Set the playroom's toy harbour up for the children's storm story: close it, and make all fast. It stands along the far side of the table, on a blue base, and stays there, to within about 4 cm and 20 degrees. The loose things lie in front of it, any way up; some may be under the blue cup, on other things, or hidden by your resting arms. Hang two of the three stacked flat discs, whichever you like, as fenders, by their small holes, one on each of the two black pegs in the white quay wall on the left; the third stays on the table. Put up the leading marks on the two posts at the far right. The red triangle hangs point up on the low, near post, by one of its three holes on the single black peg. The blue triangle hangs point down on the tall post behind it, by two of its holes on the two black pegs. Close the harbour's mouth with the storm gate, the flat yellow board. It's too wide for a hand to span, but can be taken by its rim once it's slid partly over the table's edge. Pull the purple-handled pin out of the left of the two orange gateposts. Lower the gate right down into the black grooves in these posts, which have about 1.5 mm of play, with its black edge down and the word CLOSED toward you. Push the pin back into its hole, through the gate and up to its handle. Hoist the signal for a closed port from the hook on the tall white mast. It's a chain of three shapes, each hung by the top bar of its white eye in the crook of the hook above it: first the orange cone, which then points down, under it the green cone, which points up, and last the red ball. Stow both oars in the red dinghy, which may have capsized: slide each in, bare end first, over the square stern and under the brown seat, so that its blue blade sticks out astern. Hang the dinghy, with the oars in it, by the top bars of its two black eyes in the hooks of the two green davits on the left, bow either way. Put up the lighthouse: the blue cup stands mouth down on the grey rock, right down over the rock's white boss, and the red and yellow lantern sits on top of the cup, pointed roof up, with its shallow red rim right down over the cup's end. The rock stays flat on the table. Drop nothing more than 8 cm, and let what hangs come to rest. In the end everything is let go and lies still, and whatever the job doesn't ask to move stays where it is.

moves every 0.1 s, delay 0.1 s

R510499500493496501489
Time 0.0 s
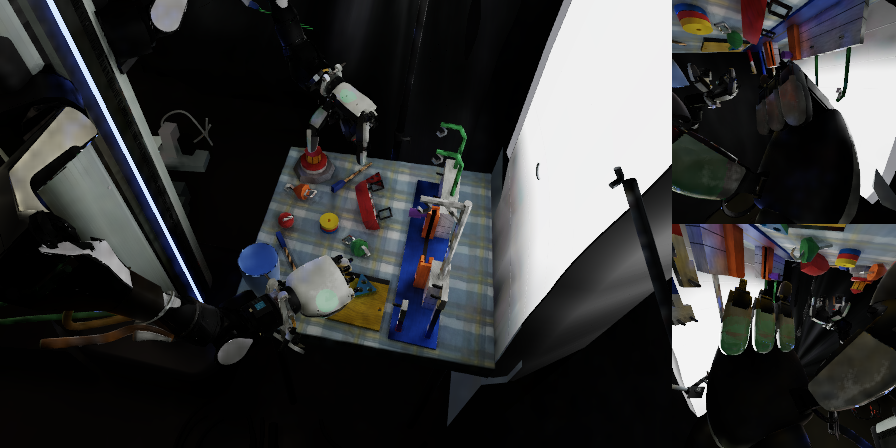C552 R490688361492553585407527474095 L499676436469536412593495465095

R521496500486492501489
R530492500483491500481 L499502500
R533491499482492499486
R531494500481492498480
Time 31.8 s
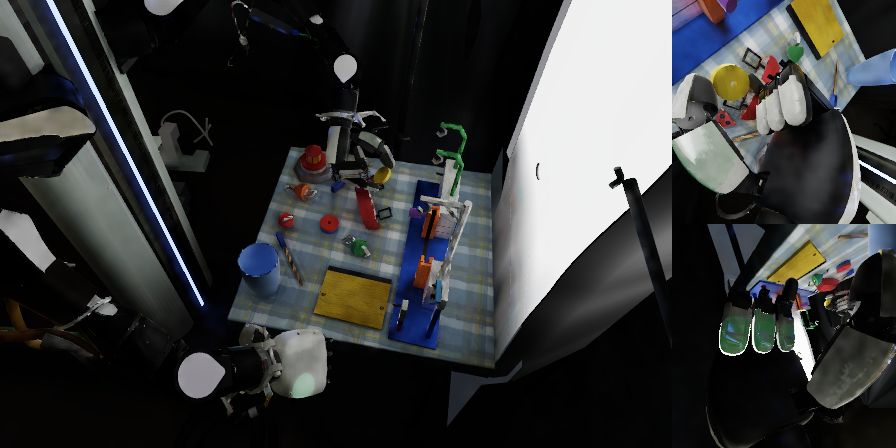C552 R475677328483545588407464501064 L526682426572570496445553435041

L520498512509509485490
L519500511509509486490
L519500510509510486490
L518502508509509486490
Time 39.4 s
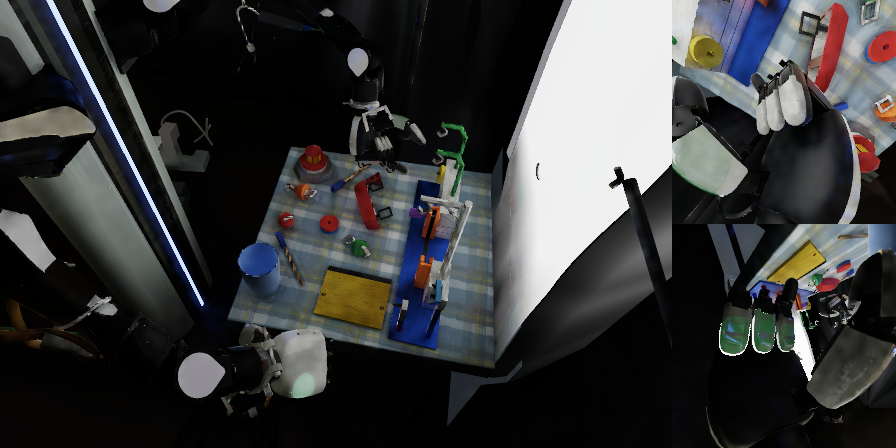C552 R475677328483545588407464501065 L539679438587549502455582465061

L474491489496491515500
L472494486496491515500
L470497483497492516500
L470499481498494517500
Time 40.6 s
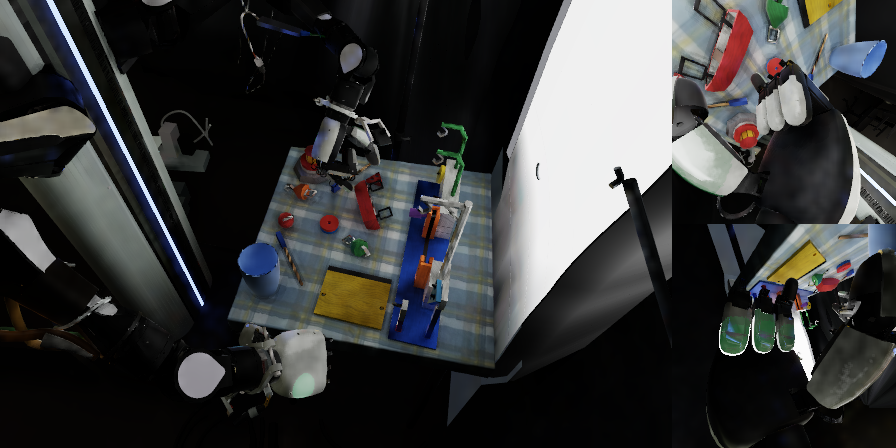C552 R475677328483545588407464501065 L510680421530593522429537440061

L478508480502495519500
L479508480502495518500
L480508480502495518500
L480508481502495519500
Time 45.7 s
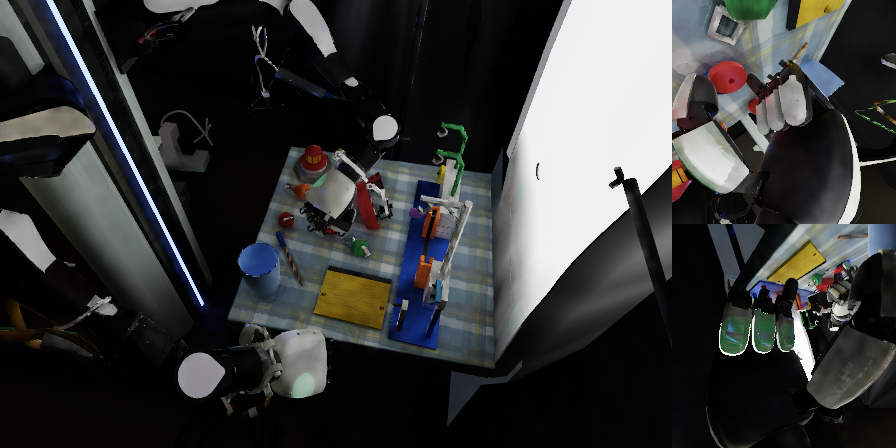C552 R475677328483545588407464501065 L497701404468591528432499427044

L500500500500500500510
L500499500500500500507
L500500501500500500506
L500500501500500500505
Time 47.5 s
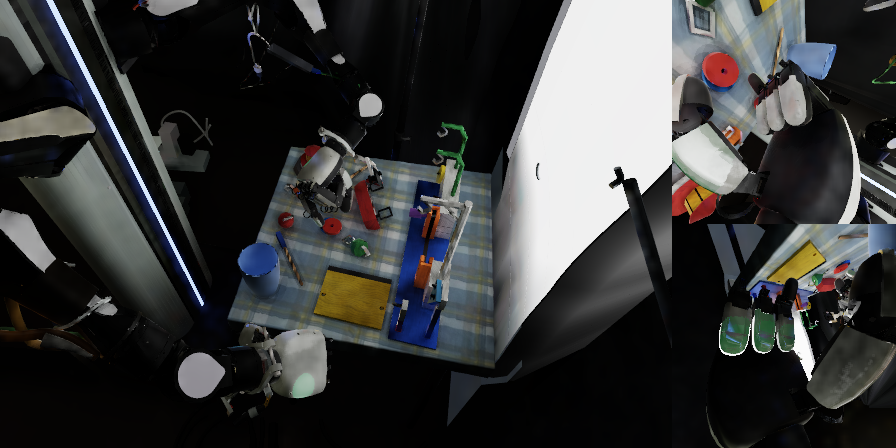C552 R475677328483545588407464501065 L497695407495599491424490435050

L498501511488500490500
L497501509489501489500
L497501507489501488500
L500503500490500487500
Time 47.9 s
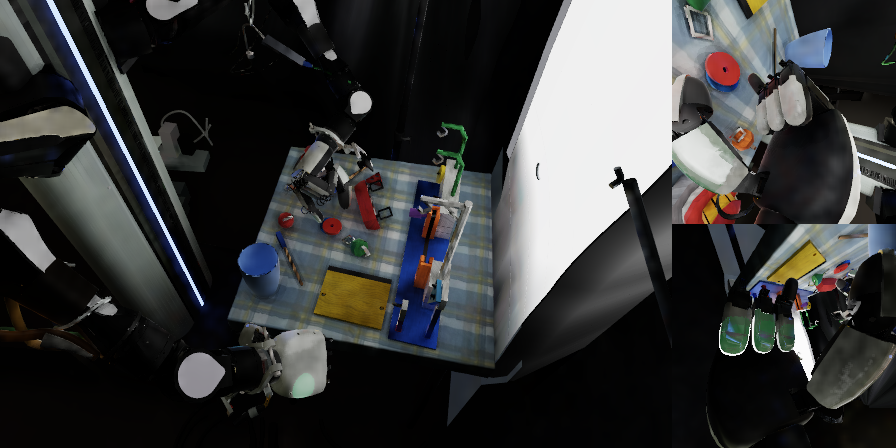C552 R475677328483545588407464501065 L496694409513594470421492440051

L502506494492499488500
L502505494495499493500
L499505494498500497500
L498505493498500497500
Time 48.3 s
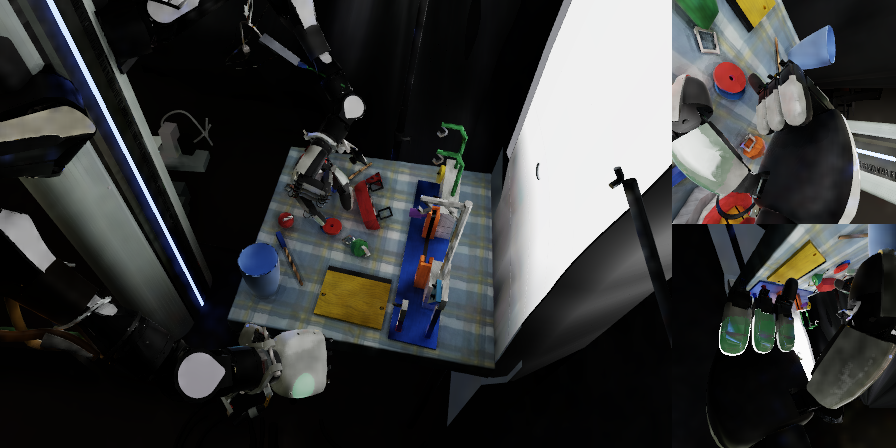C552 R475677328483545588407464501065 L498695408525590463421497439051

L499506492498500497500
L499507493499500498500
L498506492499500497500
L500505493499500497500
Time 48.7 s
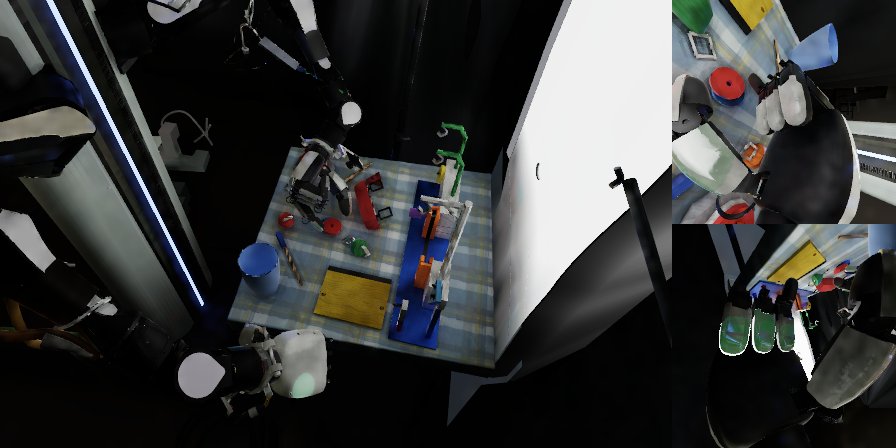C552 R475677328483545588407464501065 L497697405529587461420499440051

L499504495
L498502497
L499502499
L500501500
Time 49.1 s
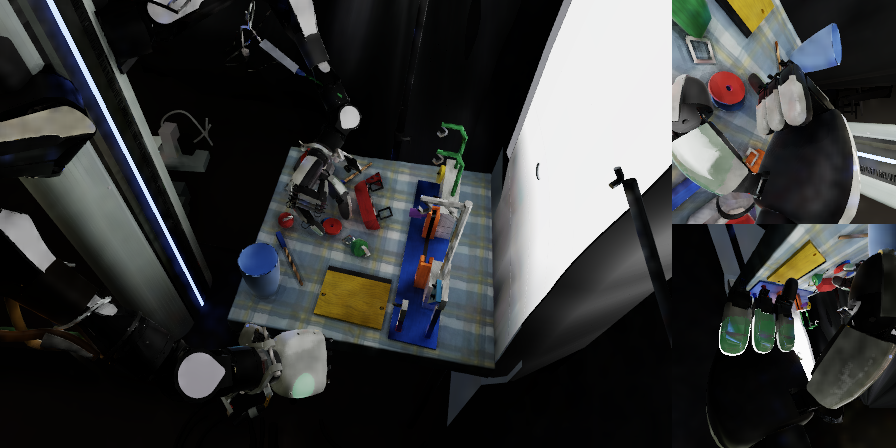C552 R475677328483545588407464501065 L497698404530587460420500440051

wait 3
L499504500
L499506501
L499507501
L499507501
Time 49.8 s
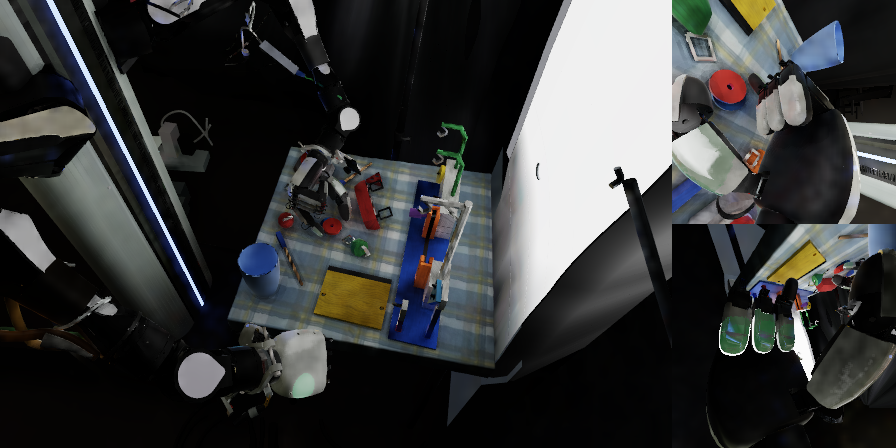C552 R475677328483545588407464501065 L497700404530587460420500440051

L500508500
L499508500
L499505500
L499502499
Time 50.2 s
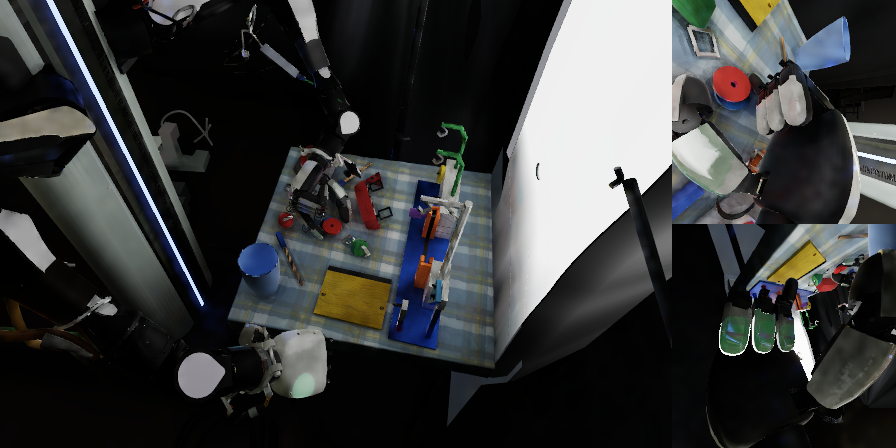C552 R475677328483545588407464501065 L497702404530587460420500440051

L500500499499500499474
L500500500499500499474
L500500500500500500482
L500500500501500501491
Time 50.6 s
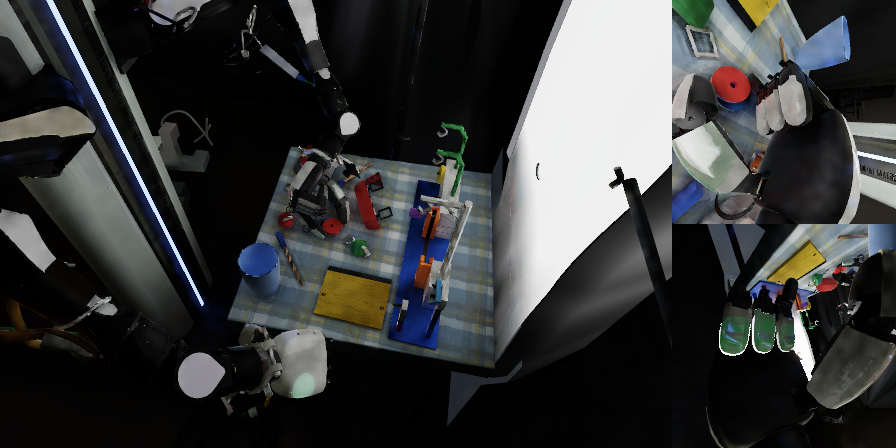C552 R475677328483545588407464501065 L497702404531586459420500439041

L500500500500500500491
L500500500500500499491
hold
hold
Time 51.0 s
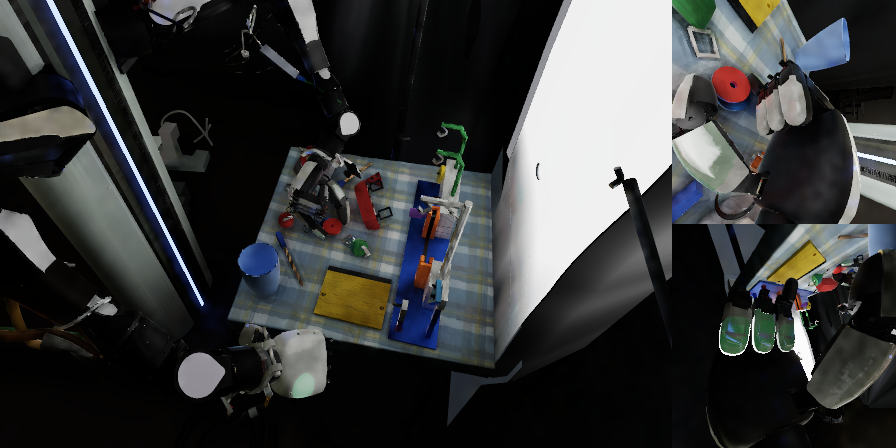C552 R475677328483545588407464501065 L497702404531586460421500439041

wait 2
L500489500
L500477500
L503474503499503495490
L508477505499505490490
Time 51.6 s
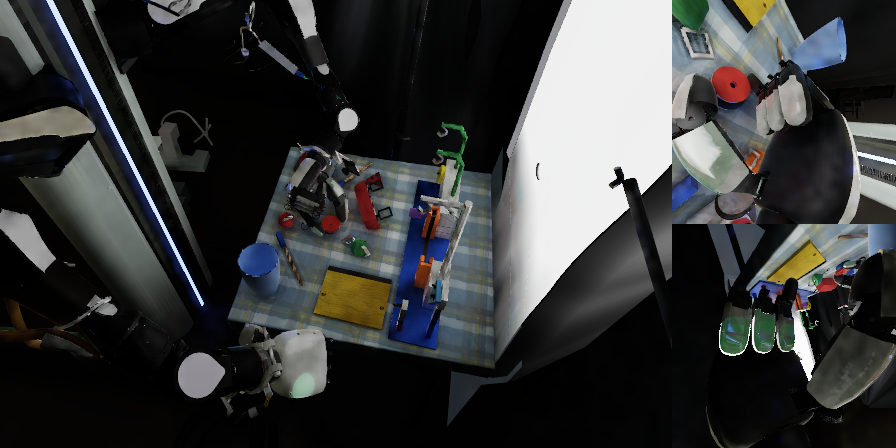C552 R475677328483545588407464501065 L496697404531586459420501440036

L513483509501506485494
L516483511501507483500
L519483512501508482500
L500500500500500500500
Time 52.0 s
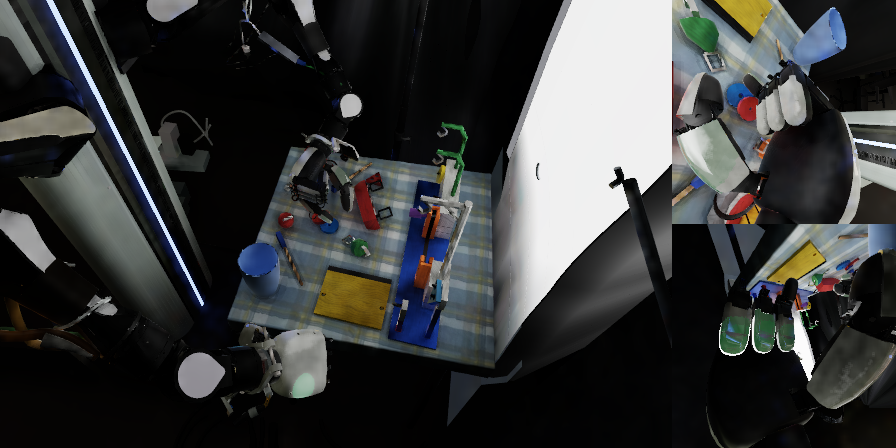C552 R475677328483545588407464501065 L501691407545578457416520449029

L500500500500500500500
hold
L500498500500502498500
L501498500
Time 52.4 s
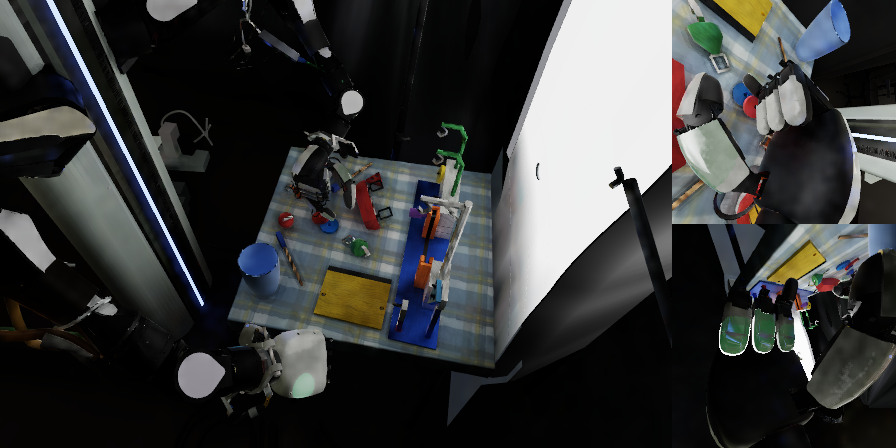C552 R475677328483545588407464501065 L501691407545578457416520450029

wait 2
L494498503502498507508
L487497507504495514508
L486499507506495516514
L489502507507495516512
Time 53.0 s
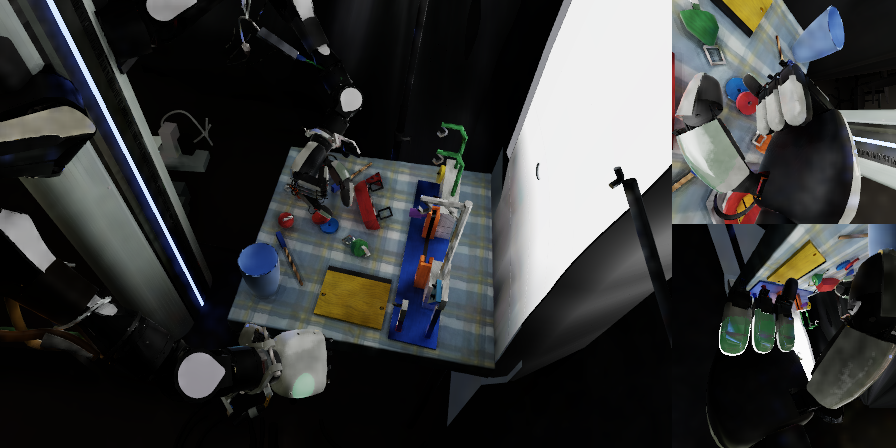C552 R475677328483545588407464501065 L498691409534587464417510446032

L494503505508494515518
L496502505510494515515
L496500502511494513518
L495499500511494512514
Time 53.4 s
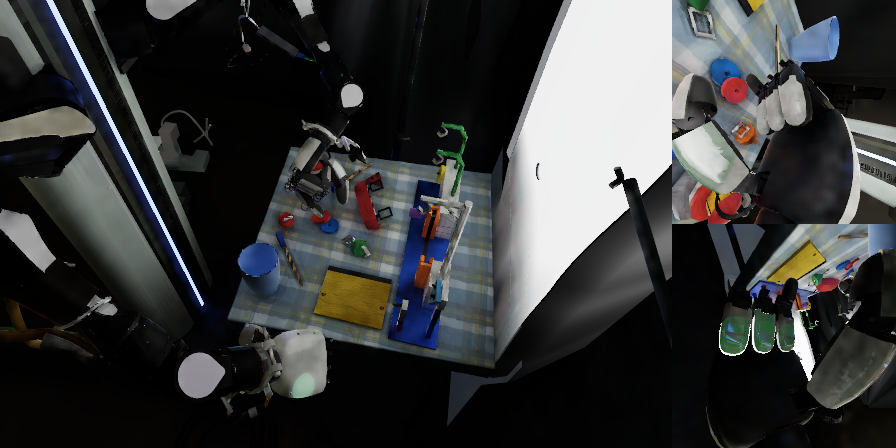C552 R475677328483545588407464501065 L496693412516597480421500438044

L492501498511494510511
L490502497509496509507
L491502495507498506506
L493503496505499505505
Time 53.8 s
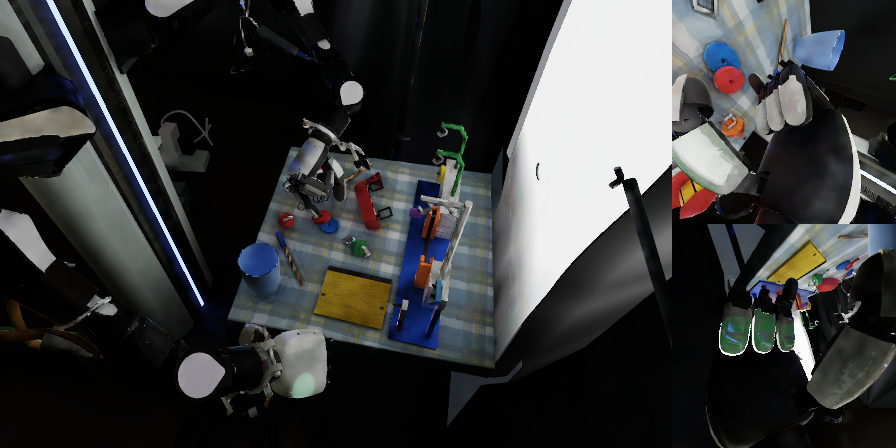C552 R475677328483545588407464501065 L494693413505600494426499432050

L494505497504499504505
L494506498504499504505
L495507498504499503505
L497505498503500502500
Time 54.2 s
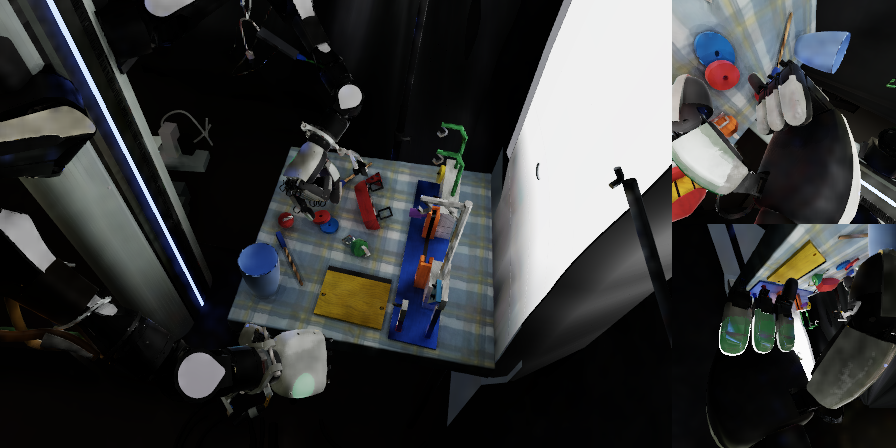C552 R475677328483545588407464501065 L491695412499600500428499431051

L499502498
hold
hold
hold
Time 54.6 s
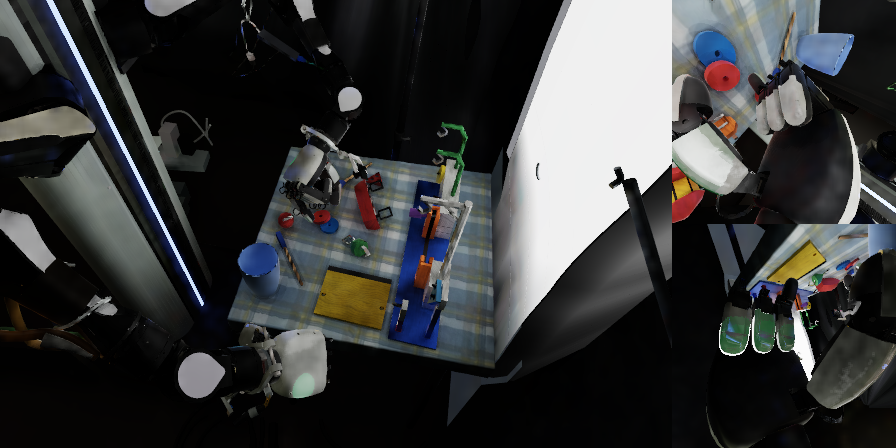C552 R475677328483545588407464501065 L491696412498600502428500431051

hold
L498506499
L498510499
L498511499
L498510500
L499509500
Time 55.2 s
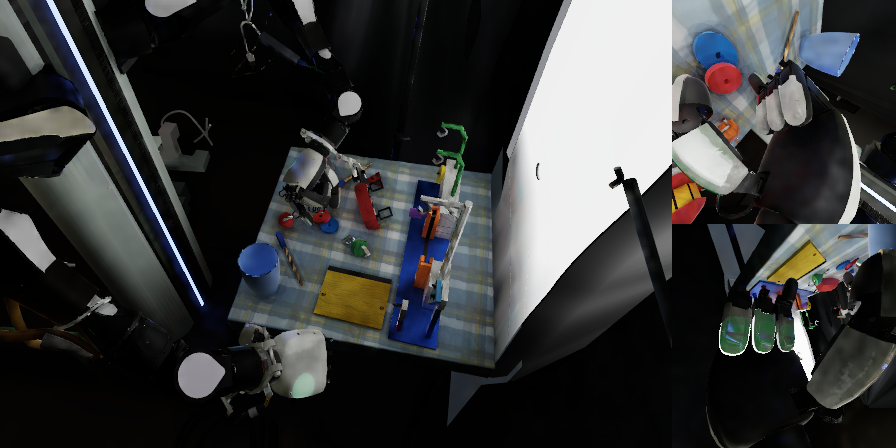C552 R475677328483545588407464501065 L491699411498600502427500431051

L499509500
L500509500
L500508500
L500504500
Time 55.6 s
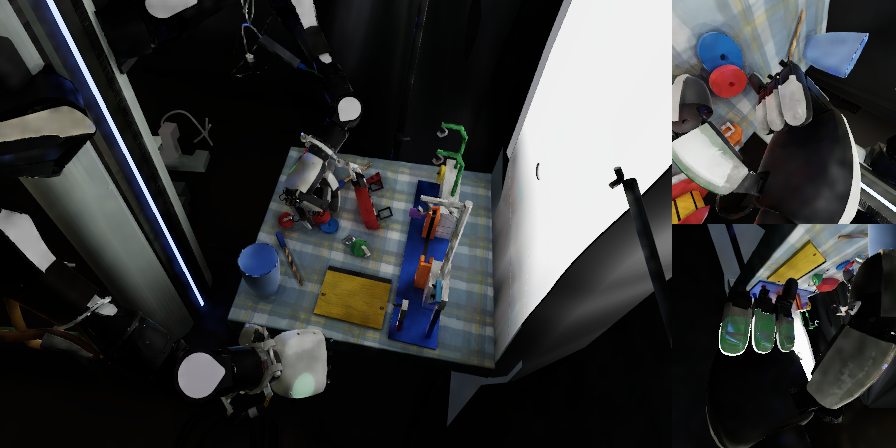C552 R475677328483545588407464501065 L490702411498600502427500431051

hold
L499501500500500500474
L499501500500500500474
L500501500500500500482
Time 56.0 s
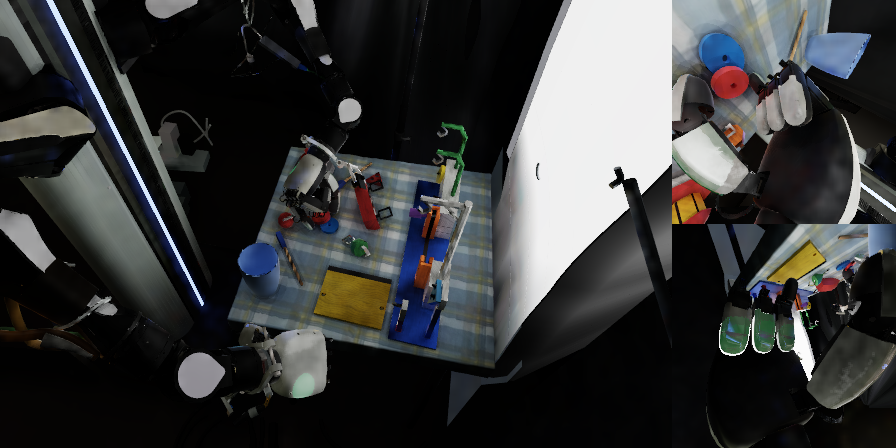C552 R475677328483545588407464501065 L491702411498600502427500431045

L500500500500500500491
L499500500500500500491
L500500500500500500491
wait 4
L500489500
L500478500
L505474500499501495490
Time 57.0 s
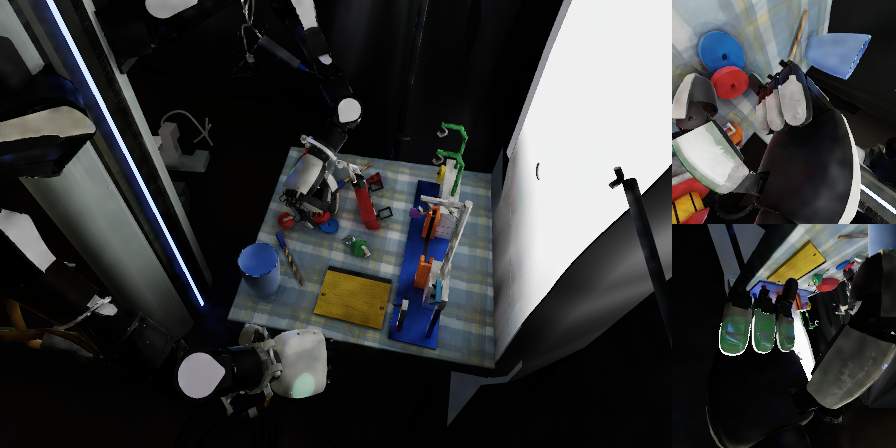C552 R475677328483545588407464501065 L490700411498600503427501431041

L512476502499502489490
L520480506500502484490
L527482507500502481490
L531483507499502480490
